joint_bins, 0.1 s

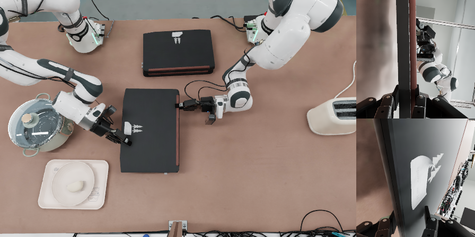R joints -38 66 52 -121 -39 194 -141, 630 -220 92, 42 73 -54, 8 56 82, 45. L joints -13 48 -18 -116 -115 108 73, 452 11 106, 8 -100 3, 12 4 99, 28. Camera 854 30 1052, -34 -1 -94, 1 100 -2

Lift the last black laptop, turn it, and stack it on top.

130 125 127 128 129 128 128 18 128 128 128 128 128 127 130 0
